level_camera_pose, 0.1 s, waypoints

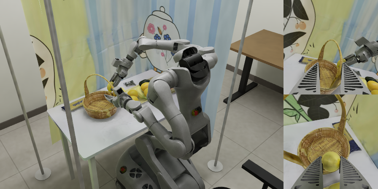R -222 1086 1685, -55 79 -26, -40 3 92, 54. L -199 993 1473, -52 22 82, 77 -29 57, 69. Camera 1237, 0 56 83, 100 0 0
R445771671445579474460503592054 L450748618448522582577471557069

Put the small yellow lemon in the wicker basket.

R440788660441575470457503590048 L450748618448522583578471556070
